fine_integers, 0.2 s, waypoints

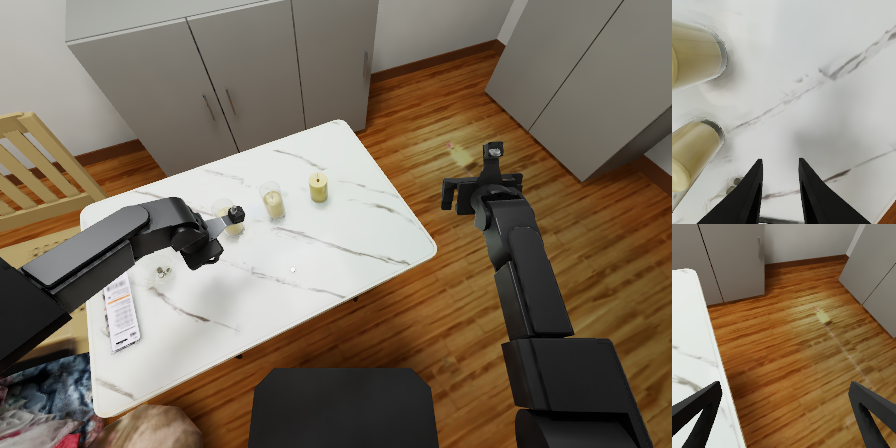R 613 -264 177, 85 -7 -53, 0 -99 12, 99. L 484 296 87, 8 2 -100, -80 -59 -8, 26. Base. Camera 217 23 686, 50 0 -87, 0 -100 0
61331,-26447,17709,26547,838,14662,9916,48359,29639,8676,-27518,13891,-961,2633,0,0,0

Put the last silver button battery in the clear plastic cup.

61335,-26443,17734,26543,839,14670,9916,48342,27740,8593,-27693,13709,-977,2760,0,0,-10
